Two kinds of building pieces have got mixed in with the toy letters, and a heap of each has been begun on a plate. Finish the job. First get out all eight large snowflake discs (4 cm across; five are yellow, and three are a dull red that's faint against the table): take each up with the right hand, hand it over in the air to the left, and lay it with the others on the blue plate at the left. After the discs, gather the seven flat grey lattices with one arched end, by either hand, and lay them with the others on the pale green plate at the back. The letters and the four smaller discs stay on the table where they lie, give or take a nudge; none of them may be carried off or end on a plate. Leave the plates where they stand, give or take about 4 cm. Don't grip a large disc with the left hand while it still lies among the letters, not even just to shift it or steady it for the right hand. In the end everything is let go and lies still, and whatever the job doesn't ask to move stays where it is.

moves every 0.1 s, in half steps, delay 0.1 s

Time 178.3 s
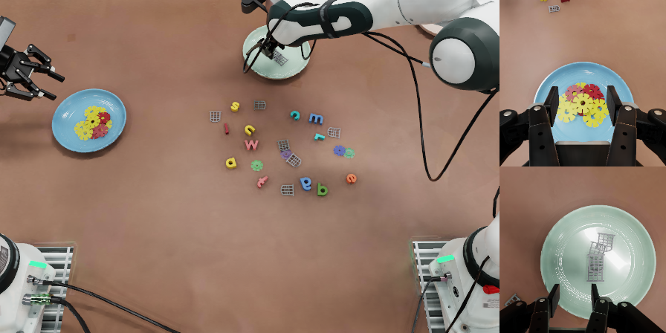C566 R527756454496600508572498570044e601639367 L392736412577561483478500402053e344611336

R527484389
R529486388497502499500
R529486388
R526488391498502501500
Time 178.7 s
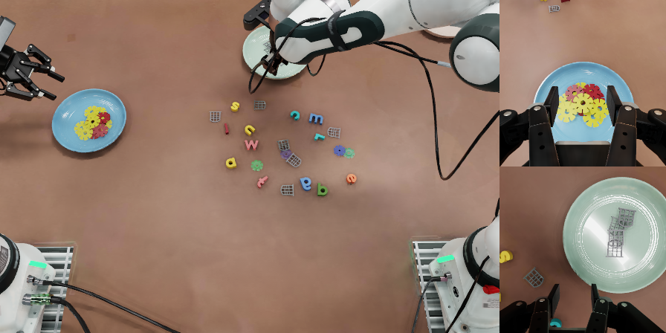C566 R528755441496600506570498571044e603631362 L392736412577561483478500402053e344611336

R526490391498502501500
R526492391
R526492394498504501500
R526494394498504501500
